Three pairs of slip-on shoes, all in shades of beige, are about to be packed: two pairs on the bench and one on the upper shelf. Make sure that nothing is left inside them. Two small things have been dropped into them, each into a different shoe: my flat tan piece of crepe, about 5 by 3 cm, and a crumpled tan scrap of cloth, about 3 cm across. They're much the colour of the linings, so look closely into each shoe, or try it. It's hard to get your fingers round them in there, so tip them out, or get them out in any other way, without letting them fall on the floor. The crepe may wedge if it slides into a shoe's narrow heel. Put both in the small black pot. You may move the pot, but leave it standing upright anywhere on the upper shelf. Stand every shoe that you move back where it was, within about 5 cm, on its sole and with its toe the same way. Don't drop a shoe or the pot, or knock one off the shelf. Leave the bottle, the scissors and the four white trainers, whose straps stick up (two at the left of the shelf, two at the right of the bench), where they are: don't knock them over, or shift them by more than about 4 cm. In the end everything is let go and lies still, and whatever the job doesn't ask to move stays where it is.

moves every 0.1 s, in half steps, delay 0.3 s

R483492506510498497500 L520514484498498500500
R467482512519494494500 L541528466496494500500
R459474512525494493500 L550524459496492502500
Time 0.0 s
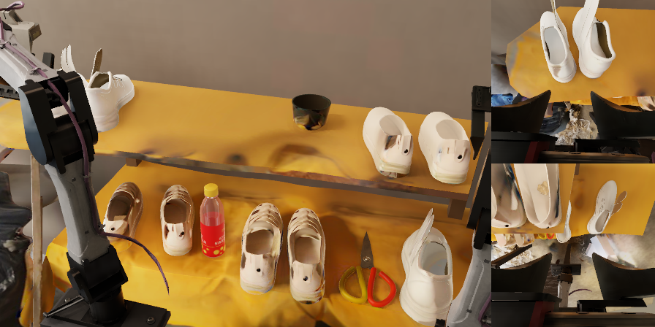C532 R612619446514586549596499474087 L386619510522553582597500474087

R455462509529496491500 L559508453501492506500
R455462509531496491500 L561508451503492508500
R461470510527498493500 L554516456500492504500
R461472510527498493500 L552522458498492504500
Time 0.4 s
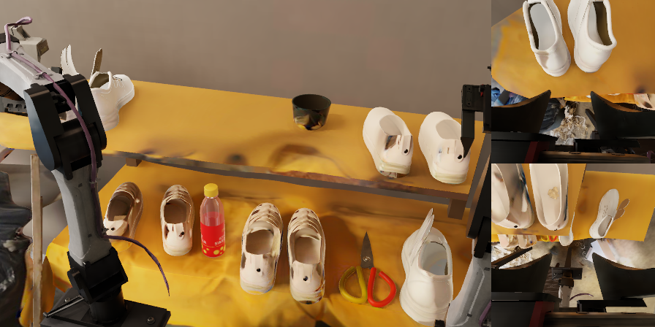C532 R606617448514580558598499478087 L392626505520556580597498477087

R459472514529498493500 L552528458498490504500
R463474512528498495500 L550526459498490504500
R465474512528498495500 L550526459500490504500
R464474518530498495500 L550530461502490504500
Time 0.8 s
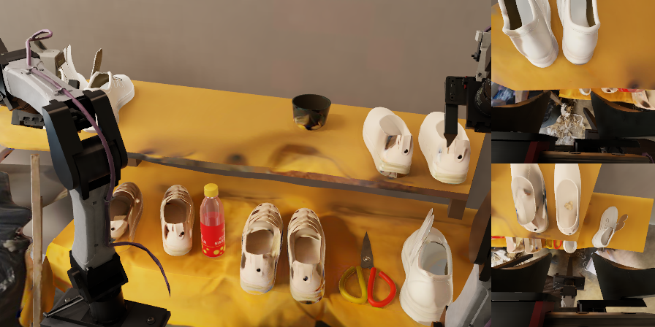C532 R599613451513570570599498483087 L402632497517558580598498480087

R464478518526498495500 L546532463500490502500
R462482524522498500500 L547534465500488502500
R459484532518496502500 L545540467500488504500
R463486532516496502500 L541540468500488502500
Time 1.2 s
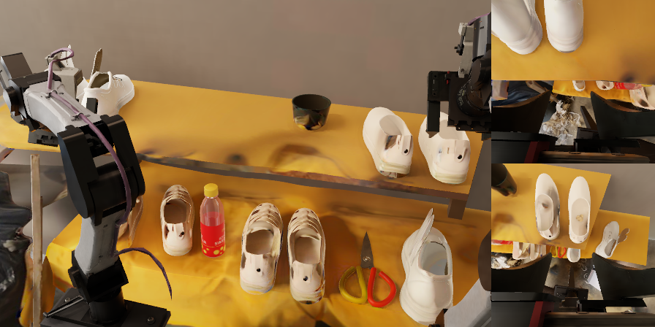C532 R591610455511558581599498488087 L411639490514559580599499483087

R478490520510500503500 L539542470502486502500
R493496509506502501500 L539546472502486502500
R500496504 L537544474500488500500
R500494504 L533546474502486500500
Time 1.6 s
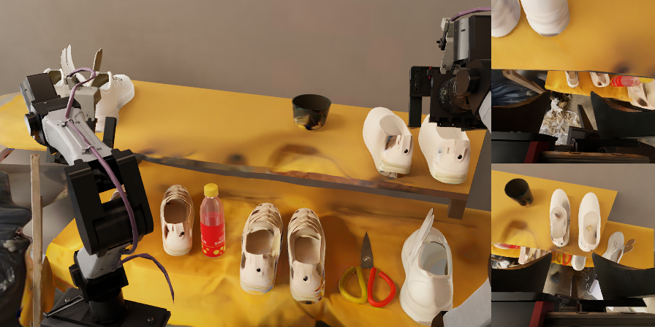C532 R585609460507551586600500492087 L419647485511559580599501486087

R500490502 L530548477504486500500
R500490502 L528548475502484498500
R500490502 L512526485502486500500
R500490502 L505520491504486500500
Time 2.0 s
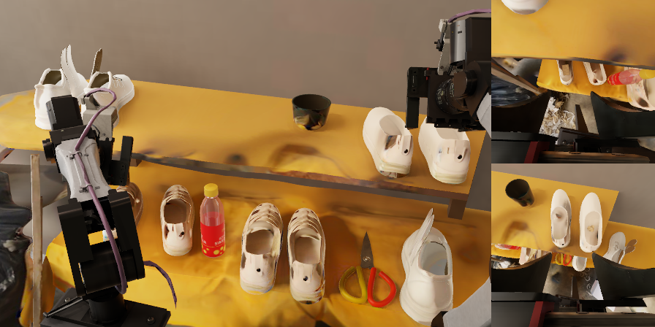C532 R585609460508552585600500491087 L429657480510558581599501488087

R500490502 L503520494504488500500
R500490502 L507520491504490500500
R500492502 L505516493504492502500
R500494500 L504510496506492501500
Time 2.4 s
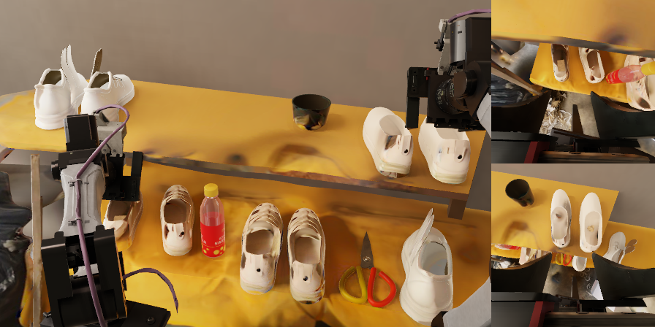C532 R585609460508551586600500491087 L431662478508558581600500491087

R500496498 L502506496506492501500
R500496498 L502504498506492501500
R500496498 L502504498506492501500
R500496498 L502506498506494501500
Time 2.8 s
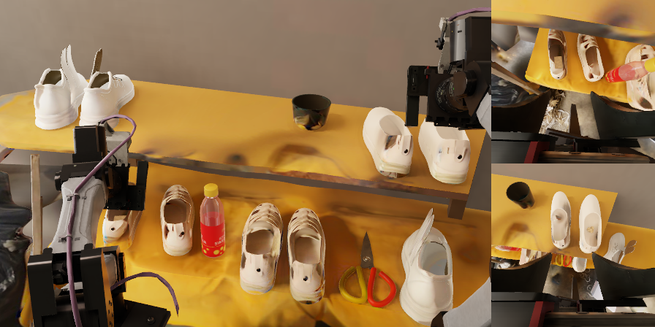C532 R585609460508550586600500490087 L433666476507558581600500492087

R500496498 L498502500506494501500
R500496498 L494496503506494501500
L494492505506494501500
L496490504506496501500
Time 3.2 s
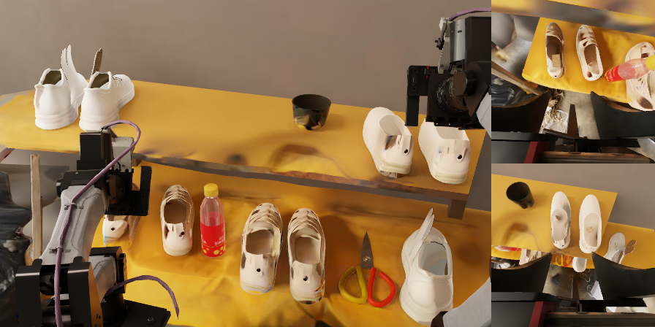C532 R585608460508550586600500490087 L435668475506558581600499493087

L496492504506496501500
L496490504506498501500
L496492502
L496490502
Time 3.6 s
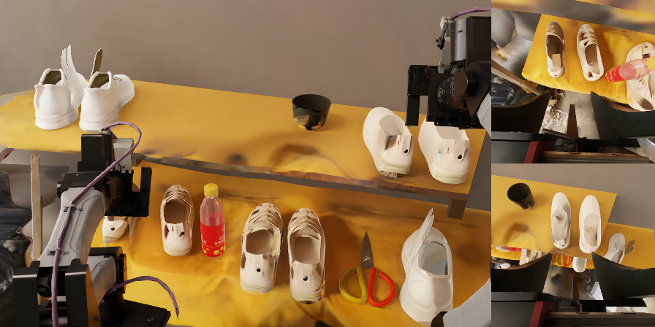C532 R585608460508550586600500490087 L435668475505558581600499494087

L496490502
L496492504
L496492504
L496492502
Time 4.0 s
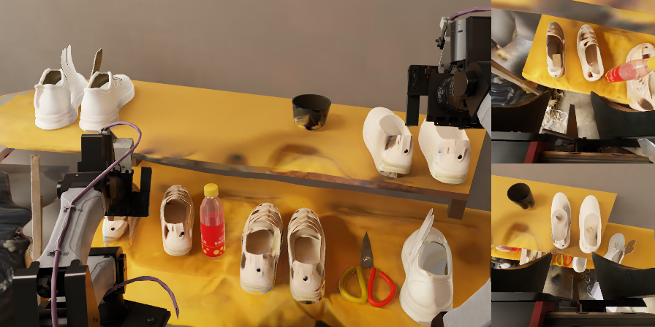C532 R585608460508550586600500490087 L435668475505558581600499494087

L496492502
L496492504
L496492504
L496492502
L496492502
L496492504
L496492504
L496492502
L496492502
L496492502
L496492504
L496492504
L498494502
L498494502
L498494502
L496494502
L496494502
R480500522504502500500 L483516508502496500500
R458500545508502497500 L469540513500494500500
R461508546506504497500 L471546511
R463522552502508498500 L477554508494504499500
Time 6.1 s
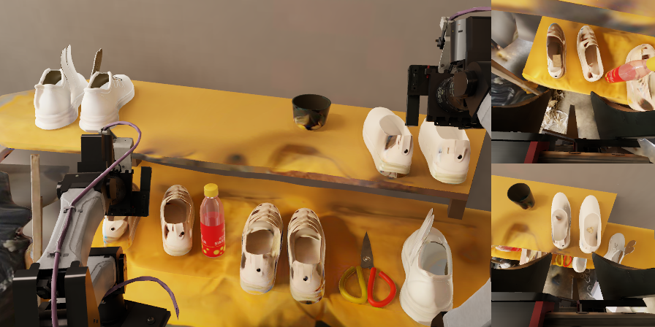C532 R584607461508548587600500491087 L434668476504556582600499495087

R462520556504512498500 L475554511496506498500
R463516548504510498500 L479550506496506498500
R463522548504512496500 L483554506496508498500
R459520551506514495500 L481556512498508500500
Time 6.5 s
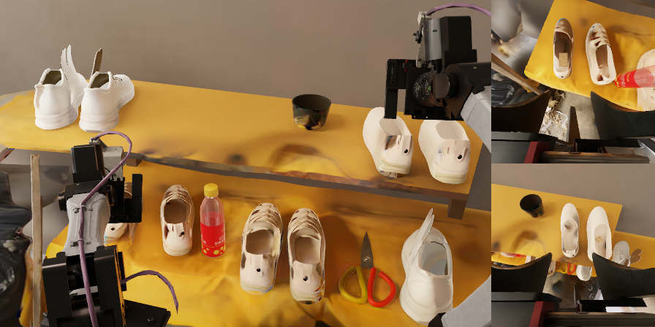C532 R573607471507541591600500492087 L426678478499558581600498502087

R465520546504512496500 L483552508498506500500
R463530546502514496500 L490558505494506501500
R459528551506514495500 L493556509496506502500
R462528542504512496500 L497550506494504501500
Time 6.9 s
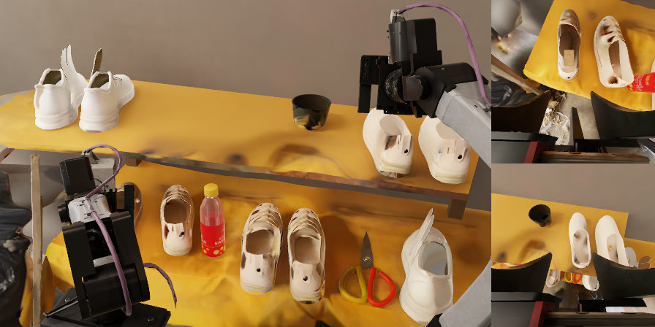C532 R566608478510537592600499490087 L422686480500560580600497503087

R464542542502512496500 L505548508492502501500
R461546546504514496500 L508540519
R464546540504512496500 L506534519496500504500
R464558540501512494500 L504532522498496500500
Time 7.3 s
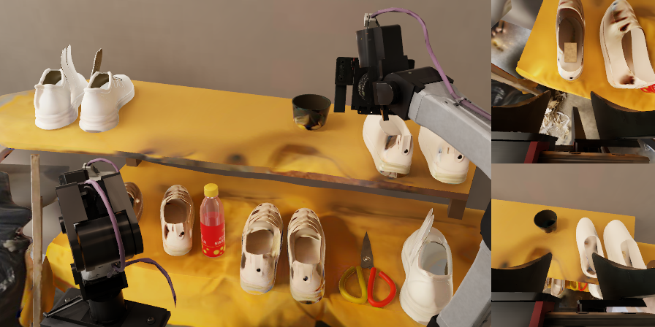C532 R557610486514531594599499486087 L421695483500560580600499500087

R464558544504514496500 L500522534506494501500
R468552538502512496500 L497514532506494499500
R468562538501512494500 L501522528504496498500
R464562542504512496500 L498518538510496499500
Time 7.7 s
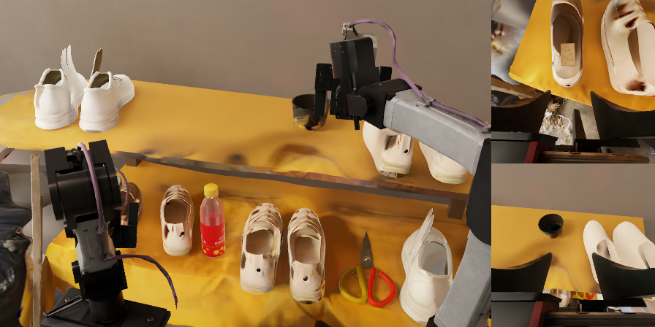C532 R550615492517526595598500482087 L422698488500558582600501499087

R468560536501510494500 L502518534508498497500
R468568536499510492500 L502520534506496495500
R470562537501512494500 L500510542510498499500
R470560537501512494500 L499510546510498499500
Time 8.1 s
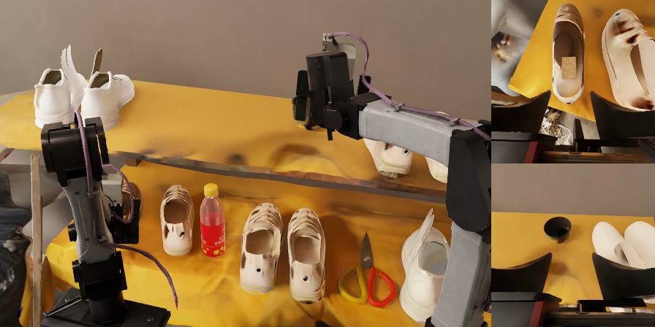C532 R542622499521522595598501479087 L422702493500554584600500500087

R483546526499508494500 L496504537508498499500
R486530524500508496500 L495498527
R490516523502506498500 L496492519
R487518528502506498500 L496490519
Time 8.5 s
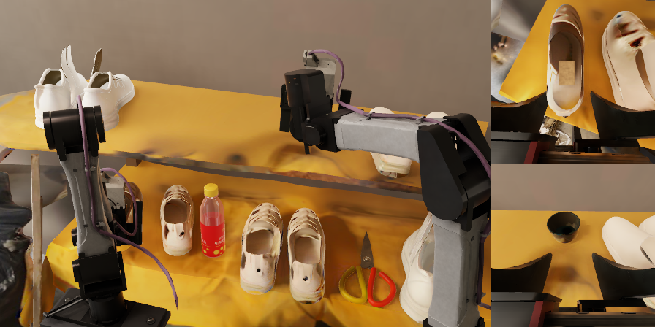C532 R537631504525520595597499475087 L422704498500550587600499500087

R483514528 L496490519
R485504526 L496490519
R484496524504504502500 L496490519
R486494524 L496490519
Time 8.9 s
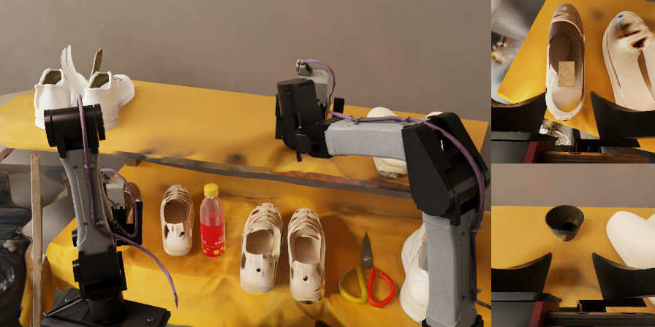C532 R536636507528520594596498472087 L422705498500550586600499500087

R484496524 L496494515
R486498524 L497498508
R488496519
R490492517
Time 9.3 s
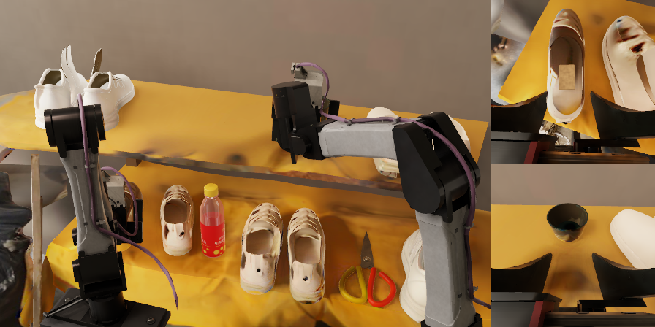C532 R535637508529520594596498471087 L422703500500548588600499501087

R492488515
R492488515
R493490513
R493490513
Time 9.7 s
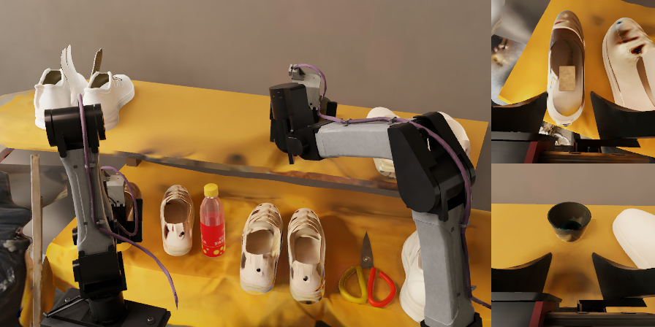C532 R534638509529520594596498471087 L422703500500548588600499501087

R493492513
R493490513
R493490513
R493492513
R493492513
R493492513
R493492513
R493492513
R495494509
R497496506
R498496502
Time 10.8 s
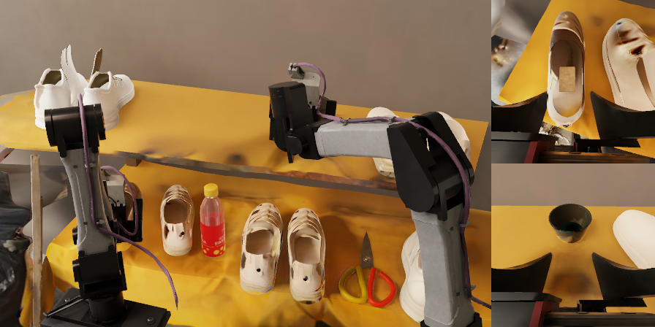C532 R534637510529519594596498471087 L422703500500548588600499501087

hold
hold
hold
hold
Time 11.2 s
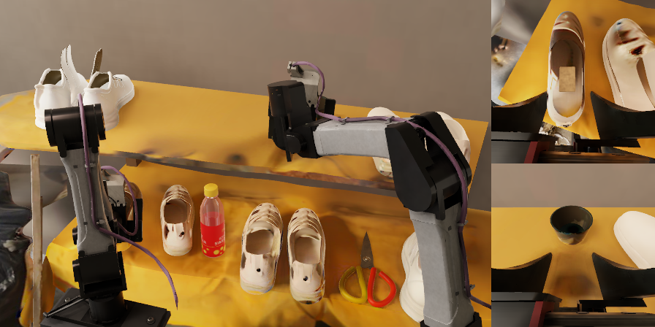C532 R533637511529519594596499471087 L422703500500548588600499501087

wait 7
R506504517
R510508535
R515514549
R522516554
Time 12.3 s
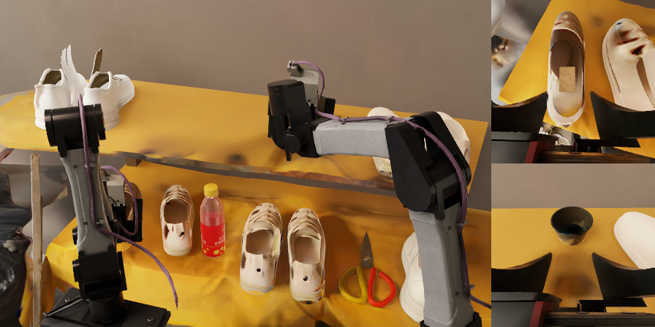C532 R533636511529518594596499471087 L422703500500548588600499501087

R526512554
R521504548
R516502541
R511500529
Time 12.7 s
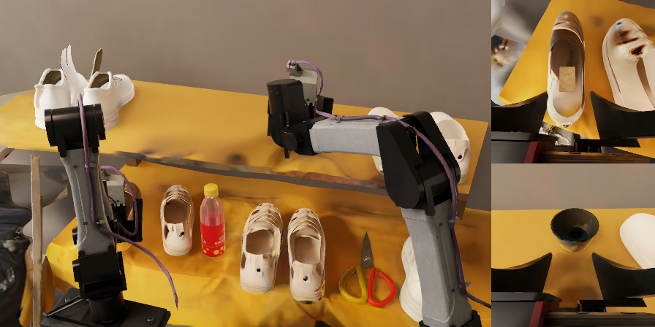C532 R534639518530519593595500469087 L422703500500548588600499501087

R513502525
R512502523
R515502525
R515504525
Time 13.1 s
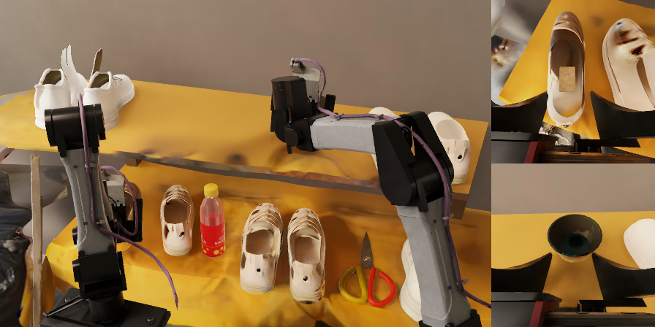C532 R535639523529519594595500470087 L422703500500548588600499501087

R515504525
R515506525
R512506519
R511506513
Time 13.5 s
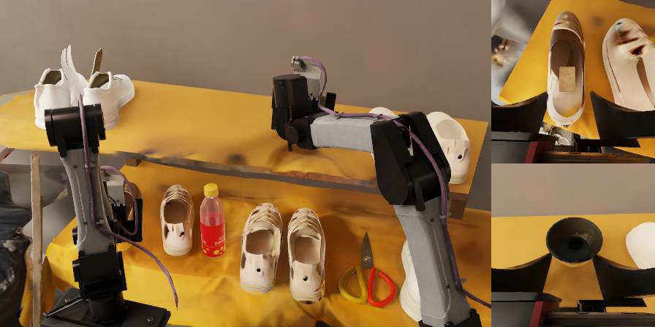C532 R536639526530518594595501470087 L422703500500548588600499501087

R509504507
R509504507
R509504507
R509504507
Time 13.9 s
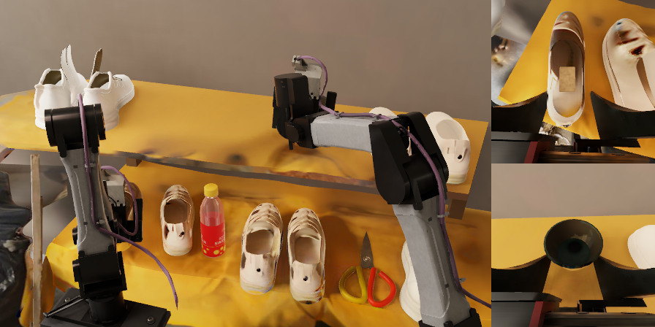C532 R536640527530518594595501470087 L422703500500548588600499501087

R509504507
R511504507
R509504505
R506502503
R504502502
hold
R504502502
